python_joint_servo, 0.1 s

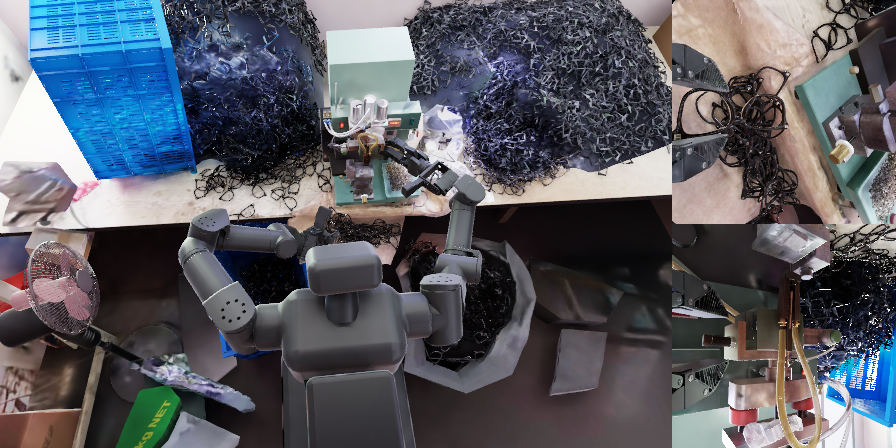R joints -37 -24 -9 -59 66 -58 16, 675 -222 311, 77 63 -9, 7 5 100, 45. L joints -82 35 -122 -109 102 4 43, 459 14 68, 56 -33 -76, -51 -86 0, 47. Camera -192 14 1348, 47 -2 -88, -6 -100 -1
right.servo_j([-0.641, -0.412, -0.164, -1.031, 1.146, -1.004, 0.287])
right.gripper.move(0.045)
left.servo_j([-1.436, 0.612, -2.121, -1.899, 1.786, 0.062, 0.752])
left.gripper.move(0.047)

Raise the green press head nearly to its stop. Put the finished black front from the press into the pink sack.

right.gripper.move(0.046)
left.servo_j([-1.414, 0.637, -2.108, -1.887, 1.751, 0.085, 0.719])
left.gripper.move(0.005)
